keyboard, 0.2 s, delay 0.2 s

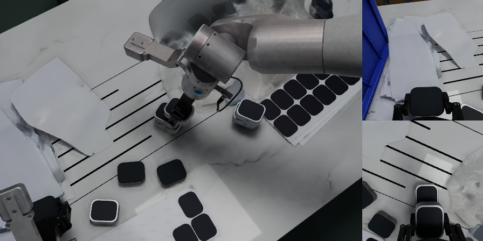R -1 781 406, -22 97 13, 52 0 86, 47. L -256 770 186, -34 60 72, 90 0 43, 58. Camera 864, 0 90 44, 100 0 0

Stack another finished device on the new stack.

R> f2 s1 x45 L> x41
